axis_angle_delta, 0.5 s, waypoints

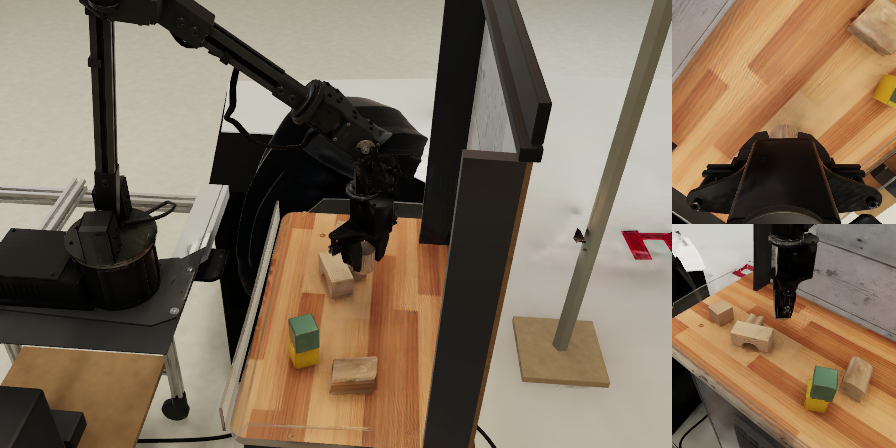R 289 42 74, 2 0 -100, -74 -67 -1, 27. Camera 301 -599 613, -6 79 -61, 100 7 1

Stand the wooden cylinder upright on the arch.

position: -2.1 1.8 1.2; rotation: -0.01 0.00 1.00 13.8; gripper: 1.4
